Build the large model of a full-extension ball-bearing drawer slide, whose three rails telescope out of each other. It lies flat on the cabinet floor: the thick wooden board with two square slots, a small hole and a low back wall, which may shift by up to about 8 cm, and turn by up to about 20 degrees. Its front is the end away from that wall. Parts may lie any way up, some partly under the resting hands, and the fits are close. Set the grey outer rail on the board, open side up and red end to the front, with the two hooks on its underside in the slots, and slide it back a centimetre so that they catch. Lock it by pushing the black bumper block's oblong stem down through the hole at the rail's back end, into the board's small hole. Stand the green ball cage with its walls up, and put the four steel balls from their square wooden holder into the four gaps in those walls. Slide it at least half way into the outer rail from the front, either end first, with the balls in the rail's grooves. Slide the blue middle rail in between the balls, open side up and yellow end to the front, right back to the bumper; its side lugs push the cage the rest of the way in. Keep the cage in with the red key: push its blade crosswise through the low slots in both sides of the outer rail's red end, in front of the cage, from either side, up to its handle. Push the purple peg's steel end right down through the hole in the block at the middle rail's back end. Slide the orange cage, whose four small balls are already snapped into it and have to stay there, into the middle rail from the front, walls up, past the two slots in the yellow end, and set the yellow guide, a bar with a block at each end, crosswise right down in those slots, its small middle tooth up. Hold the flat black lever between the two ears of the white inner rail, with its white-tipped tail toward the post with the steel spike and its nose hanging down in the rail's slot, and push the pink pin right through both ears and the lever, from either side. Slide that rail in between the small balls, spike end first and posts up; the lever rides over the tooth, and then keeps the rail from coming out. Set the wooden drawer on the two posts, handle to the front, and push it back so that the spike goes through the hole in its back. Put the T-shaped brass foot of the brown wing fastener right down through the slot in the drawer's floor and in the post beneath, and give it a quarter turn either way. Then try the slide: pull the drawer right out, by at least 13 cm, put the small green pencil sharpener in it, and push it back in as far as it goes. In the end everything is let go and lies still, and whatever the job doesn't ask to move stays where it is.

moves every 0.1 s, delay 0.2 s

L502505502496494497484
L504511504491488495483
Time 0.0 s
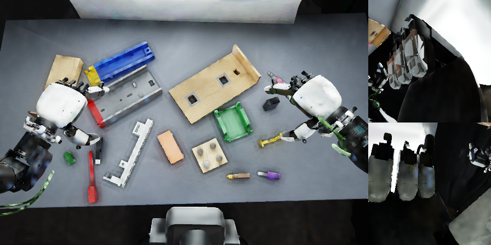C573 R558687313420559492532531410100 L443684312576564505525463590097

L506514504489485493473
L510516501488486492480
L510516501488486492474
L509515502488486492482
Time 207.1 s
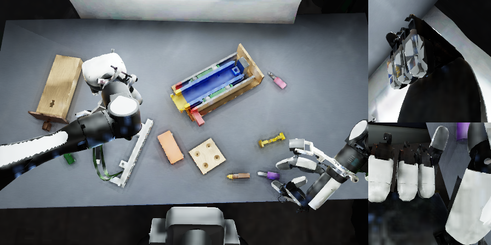C573 R561710276455585527529485594030 L459685328544586527449499586074

R499508500
R499508500
R499509500
R499506500
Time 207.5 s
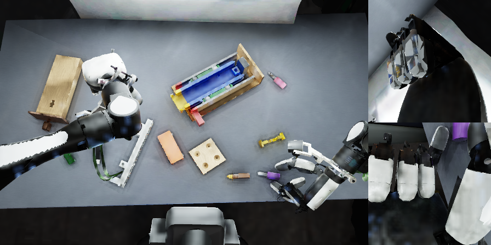C573 R561713275455585527529485595030 L459685328544586527449499586074

R499503501501501499470
R499502501501501499470
R499501501500500500484
R500501501500500500488
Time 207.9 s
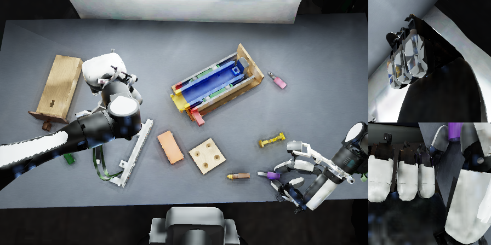C573 R561714275455585528529485594017 L459685328544586527449499586074

R500501500500501500488
R500500500500500500488
hold
hold
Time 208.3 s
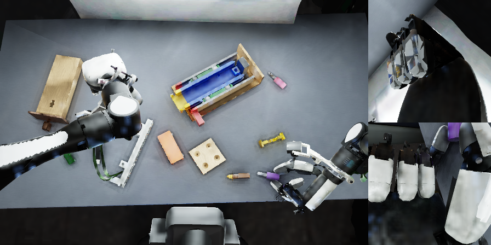C573 R561714275455585528529485594016 L459685328544586527449499586074

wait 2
R500488500
R499476501500501500490
R498467509495507500490
R498465517490512500490
R496470521489514501490
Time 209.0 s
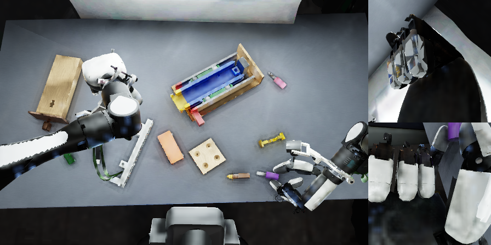C573 R560710275456586527532487594016 L459685328544586527449499586074

R495475521490514501490
R494481520489514501490
R494483520489514502490
R494485521489514502490
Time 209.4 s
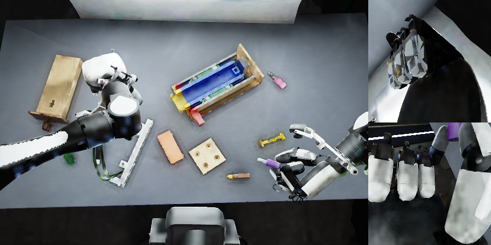C573 R558701282462590520549502587016 L459685328544586527449499586074

R493487520489514501490
R492488520489514502490
R492489520489514502490
R492490520489514502490
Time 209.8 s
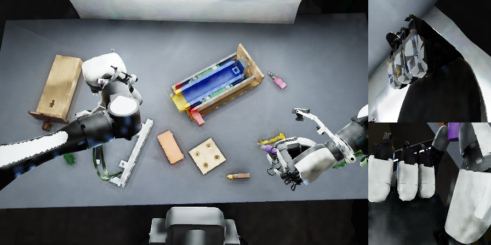C573 R556696290466593512566515573016 L459685328544586527449499586074

R492490520489514502490
R492491519489514502490
R492492520489514501490
R492493520489514501490
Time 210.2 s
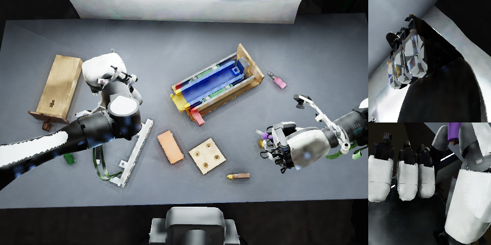C573 R554693297467594502580527554016 L459685328544586527449499586074

R491493521490514501490
R492493521490514501490
R492494521490515501490
R492495521490515501490
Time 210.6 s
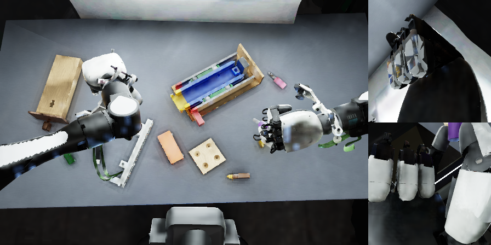C573 R551691304467594491589534531016 L459685328544586527449499586074

R492495520489514501490
R492495520489514501490
R492496521490515501490
R492496521490515501490
